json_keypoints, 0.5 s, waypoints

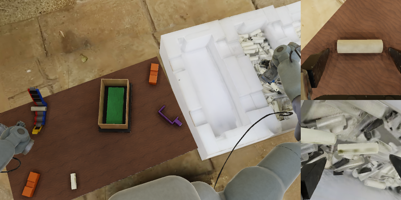R 453 -712 155, 13 -23 -96, 87 50 0, 90. L 502 501 190, 35 36 -87, 72 -69 0, 84. Camera 98 -5 1447, 29 -9 -95, -29 -96 0
{"right": {"points": [436.8, -684.6, 270.7, 405.3, -739.6, 154.8, 500.7, -684.5, 155.1]}, "left": {"points": [459.9, 457.6, 294.1, 539.2, 464.5, 190.3, 464.2, 536.9, 190.2]}}

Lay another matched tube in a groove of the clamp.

{"right": {"points": [436.5, -685.5, 270.9, 404.7, -739.4, 154.6, 500.5, -684.7, 155.4]}, "left": {"points": [463.5, 461.0, 287.7, 542.1, 467.2, 183.4, 468.2, 540.0, 183.7]}}
